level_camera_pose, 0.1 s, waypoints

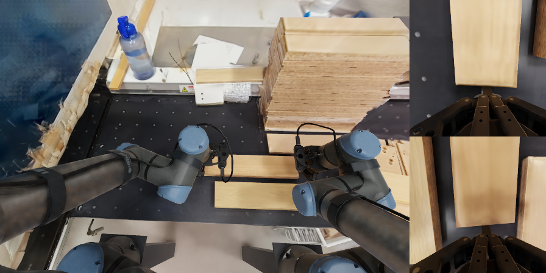R 372 716 254, -3 99 16, 4 -15 99, 0. L -22 716 268, 5 99 15, -3 15 -99, 0. Camera 742, -1 87 49, 100 1 0
R593679313497599516504485599000 L495679317505599515497515401000

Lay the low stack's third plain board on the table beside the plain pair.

R592680314495599516504484599000 L496679317506599515497515401000
